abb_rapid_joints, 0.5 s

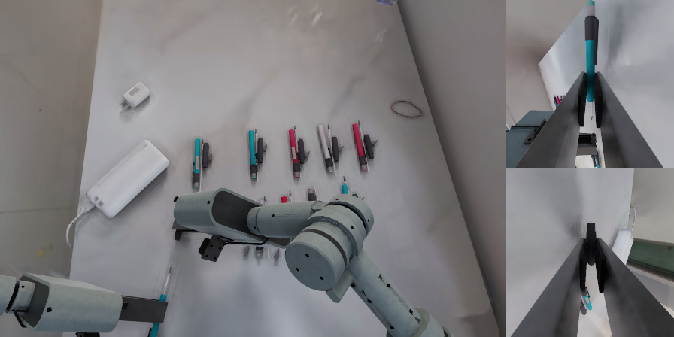R joints -24 98 -128 78 36 -64 46, 546 34 32, 14 69 -71, 14 69 71, 10. L joints -147 -85 125 -98 -51 83 152, 409 69 41, -14 -69 -71, 13 70 -71, 9. Camera 439 -73 580, 35 -2 -94, -2 -100 2
T_ROB_R: MoveAbsJ [-24.3,97.7,-128.5,78.0,36.4,-64.1,46.2], vmax, fine, tool0;
T_ROB_R: g_MoveTo 9.6;
T_ROB_L: MoveAbsJ [-146.8,-85.2,125.2,-98.1,-50.7,83.0,151.7], vmax, fine, tool0;
T_ROB_L: g_MoveTo 8.7;

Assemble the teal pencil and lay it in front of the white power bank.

T_ROB_R: MoveAbsJ [-25.0,96.4,-131.8,80.4,35.9,-63.5,49.6], vmax, fine, tool0;
T_ROB_R: g_MoveTo 0.0;
T_ROB_L: MoveAbsJ [-147.0,-85.3,125.3,-98.2,-50.3,82.9,151.6], vmax, fine, tool0;
T_ROB_L: g_MoveTo 0.0;
